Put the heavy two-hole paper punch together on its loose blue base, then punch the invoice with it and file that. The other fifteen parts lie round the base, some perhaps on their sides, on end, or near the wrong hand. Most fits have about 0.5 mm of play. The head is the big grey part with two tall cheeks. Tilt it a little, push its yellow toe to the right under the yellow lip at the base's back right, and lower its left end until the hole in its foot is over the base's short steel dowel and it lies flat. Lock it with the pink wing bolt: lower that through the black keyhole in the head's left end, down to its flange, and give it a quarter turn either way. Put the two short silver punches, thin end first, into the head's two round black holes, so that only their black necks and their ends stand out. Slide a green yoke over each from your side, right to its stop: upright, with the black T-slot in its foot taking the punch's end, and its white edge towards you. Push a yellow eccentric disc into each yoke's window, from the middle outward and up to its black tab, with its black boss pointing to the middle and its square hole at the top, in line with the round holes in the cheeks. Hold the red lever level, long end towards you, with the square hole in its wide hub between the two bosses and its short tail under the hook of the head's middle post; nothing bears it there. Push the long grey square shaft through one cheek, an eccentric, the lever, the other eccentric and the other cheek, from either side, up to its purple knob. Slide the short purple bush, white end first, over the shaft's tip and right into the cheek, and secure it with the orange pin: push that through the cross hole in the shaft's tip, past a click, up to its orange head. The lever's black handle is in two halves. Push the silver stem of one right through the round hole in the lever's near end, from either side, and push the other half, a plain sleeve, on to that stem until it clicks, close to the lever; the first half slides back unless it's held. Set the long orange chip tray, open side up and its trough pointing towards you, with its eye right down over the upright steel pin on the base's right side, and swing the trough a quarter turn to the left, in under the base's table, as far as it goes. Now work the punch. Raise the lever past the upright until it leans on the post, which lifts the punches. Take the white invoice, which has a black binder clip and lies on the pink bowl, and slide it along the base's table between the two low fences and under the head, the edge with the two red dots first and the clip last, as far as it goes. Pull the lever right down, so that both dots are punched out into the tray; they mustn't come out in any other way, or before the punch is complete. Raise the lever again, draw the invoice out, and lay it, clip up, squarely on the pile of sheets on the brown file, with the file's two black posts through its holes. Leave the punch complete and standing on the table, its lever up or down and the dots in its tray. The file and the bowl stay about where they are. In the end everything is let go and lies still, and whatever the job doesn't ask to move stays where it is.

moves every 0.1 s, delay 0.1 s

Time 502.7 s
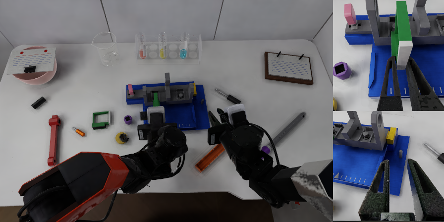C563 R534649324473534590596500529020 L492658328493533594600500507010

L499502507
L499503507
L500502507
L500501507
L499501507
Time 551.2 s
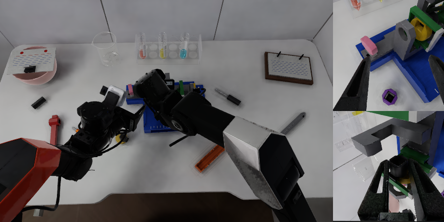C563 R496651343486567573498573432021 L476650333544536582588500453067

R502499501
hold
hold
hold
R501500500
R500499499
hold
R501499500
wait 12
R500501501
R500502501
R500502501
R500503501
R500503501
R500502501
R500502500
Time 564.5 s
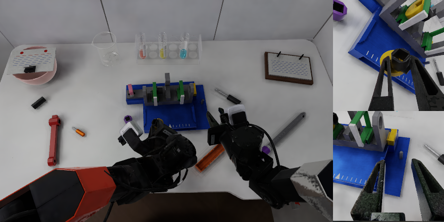C563 R534648324473533590596500529030 L495652318493544589562432538021

L515490511495496483490
L513492513494495483490
L513493514494495483490
L511494515494494483490
L509495515493493484490
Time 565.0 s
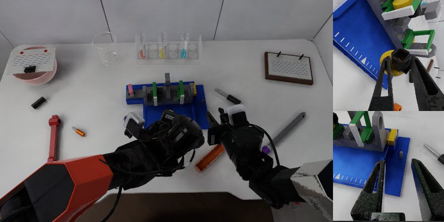C563 R534648324473533590596500529030 L501649323502554584535421550021

L508497515493493484490
L507497516493493484490
L505498515492492485490
L504498516492492486490
L503499516493493488490
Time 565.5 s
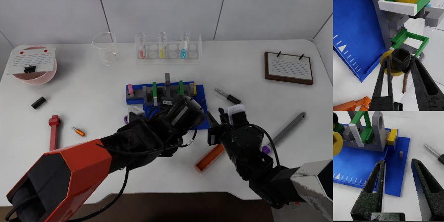C563 R534648324472533590596500529030 L504648329508564576506423564021

L502501517495493490490
L501504519497496494490
L501506520
L499506516
L500505513
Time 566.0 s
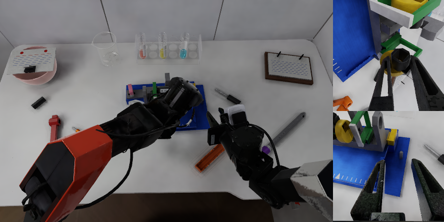C563 R534648324472533590596500529030 L504649336510567573494427568021

L501503511
L501501511
L501502510
L501501508
L501501507
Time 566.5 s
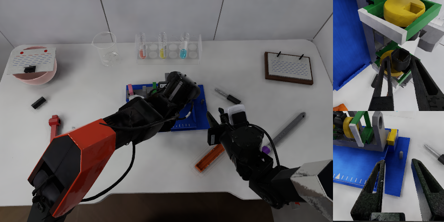C563 R534648324472533590596500529030 L504651340510567573494427568021

L501500508
L501499507
L501499505
L502499502
L502498501
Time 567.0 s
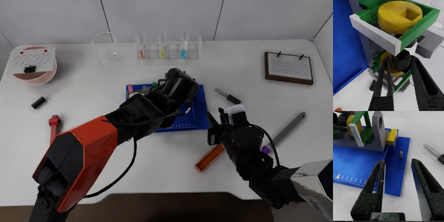C563 R534648324473533590596500529030 L504651342510567573494427568021

L501498501
L501497501
L501498501
L501498500
hold
hold
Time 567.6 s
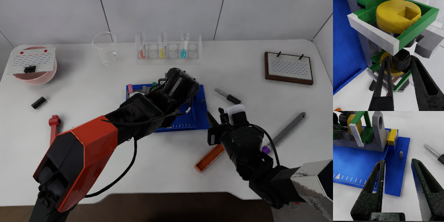C563 R534648324472533590596500529030 L504651343510567573494427568021

hold
L501500500501501500490
L502500501502501500490
L504501501502501499490
L506502501
L507503501
L508503500501500500490
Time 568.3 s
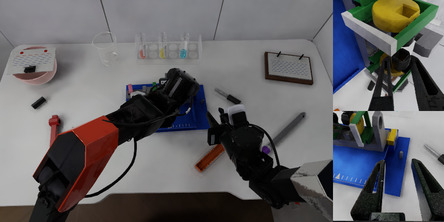C563 R534648324472533590596500529030 L506651344512565575494425566021

L507503500
L507503499
L506502499
L505503499
L505503498
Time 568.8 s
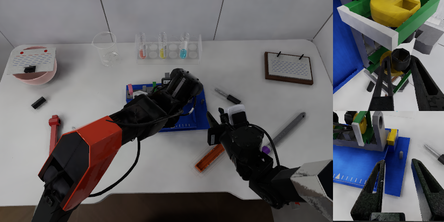C563 R534648324472533590596500529030 L506651344510565576495424565021

L505503498
L505503499
L505502499
L504503499
L504503499
L502501499
L499500499
L497499500499501499490
L496499499498501499490
L495499499497501499490
L495499499
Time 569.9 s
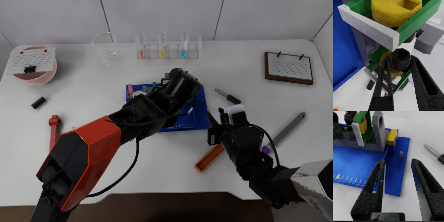C563 R534648324472533590596500529030 L507651343513566574494426567021

L495498500
L495498501
L494499501
L494500501
L495499502
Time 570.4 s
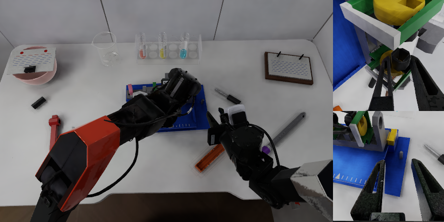C563 R534648324472533590596500529030 L506651343513566574495426567021

L497499501
hold
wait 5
L501499500
L501499499501500501490
L503500499
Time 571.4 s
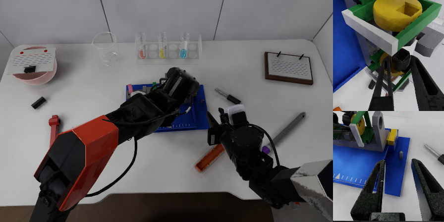C563 R534648324472533590596500529030 L505651343512567574495426568021

L505500499
L507501499
L509502499
L509504498
L508504498
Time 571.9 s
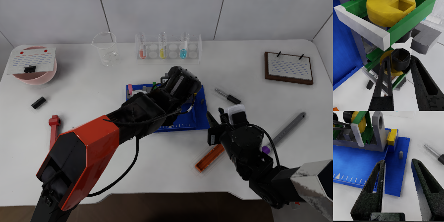C563 R534648324472533590596500529030 L507650344512566574495426567021

L506503499
L504503499
L503502499
L503501499
L503501498
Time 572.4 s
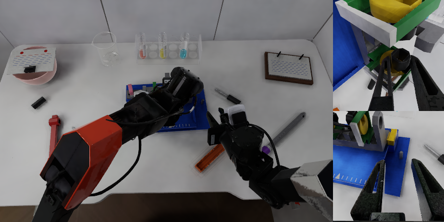C563 R534648324472533590596500529030 L507651344512566574495426567021

L502501499
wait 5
L501500499
L502500499
hold
hold
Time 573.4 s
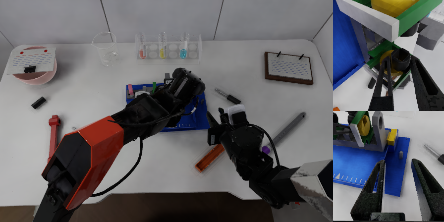C563 R534648324472533590596500529030 L508651343512566574495426567021

hold
hold
hold
L499499500
hold
L499500499
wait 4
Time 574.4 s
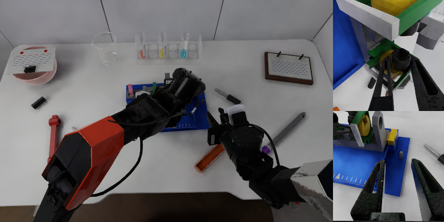C563 R534648324472533590596500529030 L508651343512566574495426567021

L499500500
L499500501
hold
L498500501
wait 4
L500500500500500500514
hold
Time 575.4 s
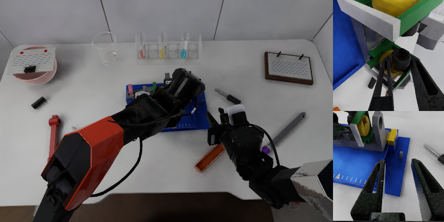C563 R534648324472533590596500529030 L508651343512566574495426567024

hold
L500500500500500500490
hold
hold
L500500500500500500506
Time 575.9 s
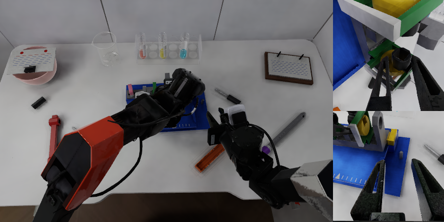C563 R534648324472533590596500529030 L508651343512566574495426567024

L500500500500500500507
hold
hold
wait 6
R510499500 L499498496
R520499500 L499495493
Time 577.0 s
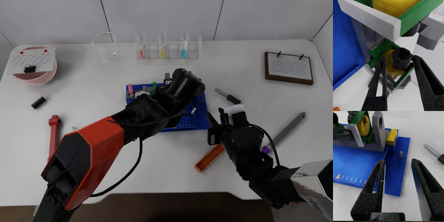C563 R534649324472534590595500530030 L508652343512566574495426567030

R527499500 L498488488
R528499500 L498482483
R518499499 L490480478501503503500
R509499500 L482480476502505506500
L473482477502506508500
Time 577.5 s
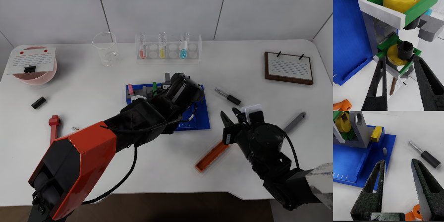C563 R544649324473534590596500529030 L504648335510568573502427568030

L470482479502507509500
L473483483502506508500
L471484484503506507500
L468486483503507509500
L471488486502505508500
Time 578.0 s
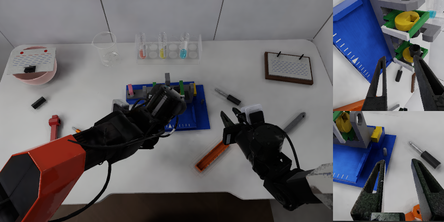C563 R544648324473533590596500529030 L491646325507569572525429566030

L470487487502505507500
L467490485502507509500
L471492487502505508500
L471491488502505507500
L467493487502507510500
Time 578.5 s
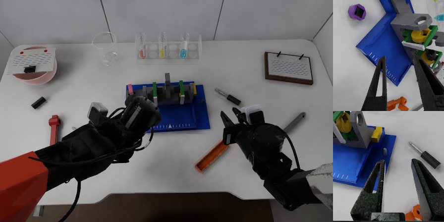C563 R544648324473533590596500529030 L479644318505569572544434561030

L472494490501505508500
L471494491502505507500
L467498490502507510500
L471499491501505507500
L471498494502505507500
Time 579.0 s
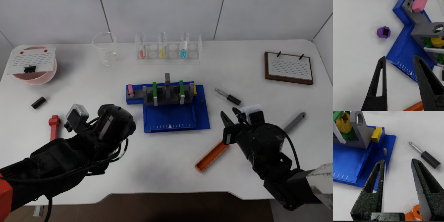C563 R544648324473533590596500529030 L465645312501571571562444555030

L466501495503507510500
L471502495502504507500
L470503496502503507500
L467505497502506510500
L471506497501504508500
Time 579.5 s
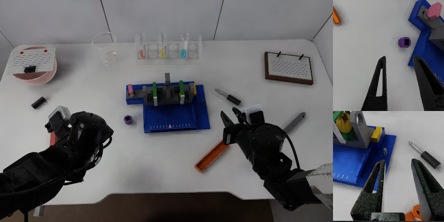C563 R544648324473533590596500529030 L452648309499569572578456544030

L469506500501503508500
L466509501502506511500
L470509500501503508500
L469511501501503508500
L467513503501506510500
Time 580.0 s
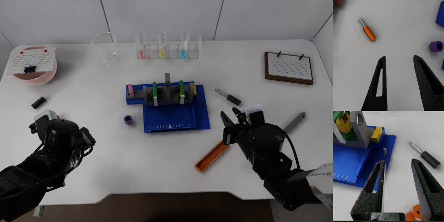C563 R544648324473533590596500529030 L440652309497568573589468534030

L468514501500503509500
L467515502501502509500
L466516505501505510500
L468517503500503509500
L470517503499501508500
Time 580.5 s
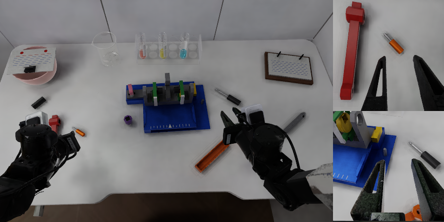C563 R544648324473533590596500529030 L427658310494566575596483522030

L474516503499502507500
L476515503499501506500
L479513502499501505500
L484511502499501504500
L486509501499500504500
